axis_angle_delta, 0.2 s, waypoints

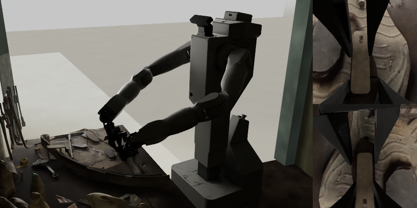R 724 106 28, -9 69 -72, 99 0 -12, 21. L 719 156 14, 0 -69 -72, -100 0 1, 36. Base. Camera 1310 1591 876, -45 -82 -34, -88 48 0

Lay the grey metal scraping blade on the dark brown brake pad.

right position: 0.0 0.0 -0.3; rotation: -0.51 0.85 -0.12 0.6; gripper: 1.8
left position: -0.2 0.1 -0.2; rotation: 0.76 0.33 0.56 0.6; gripper: 0.0
